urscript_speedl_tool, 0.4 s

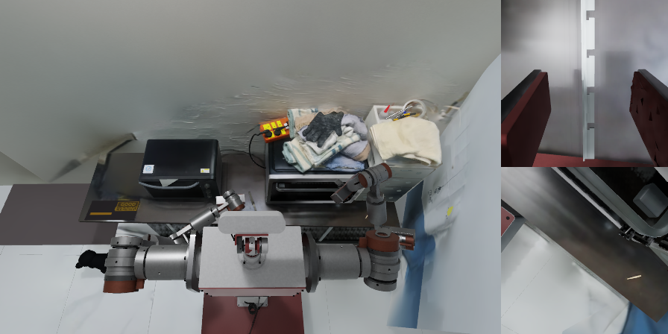R 423 1243 541, -2 97 25, 76 -15 63, 84. L -120 1525 592, -2 98 21, 100 0 9, 39. Camera 1618, -1 88 48, 100 1 0

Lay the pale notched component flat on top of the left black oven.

speedl(in_tool([0.000, 0.000, 0.000, 0.00, 0.00, 0.00]), a=5) # right
rq_move(0) # right
speedl(in_tool([-0.030, -0.017, 0.143, 0.00, -0.46, -0.01]), a=5) # left
rq_move(146) # left
